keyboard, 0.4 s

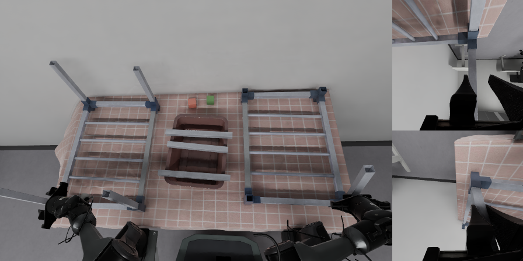R 423 804 116, 22 87 44, -98 22 5, 20. L -584 770 108, -85 51 16, -19 0 -98, 49. Camera 941, -8 90 42, 100 9 0

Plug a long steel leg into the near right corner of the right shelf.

R> x20
